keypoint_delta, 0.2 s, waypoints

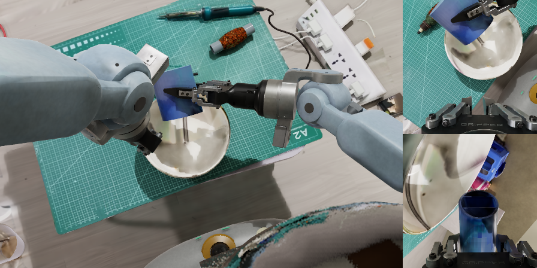R -56 939 347, -95 24 19, -30 -83 -48, 50. L -104 838 206, 1 100 0, 83 0 -56, 17. Camera 1080, 0 97 26, 100 0 0

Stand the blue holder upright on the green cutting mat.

R497498491485459482511535516 L493501479499500507501499493
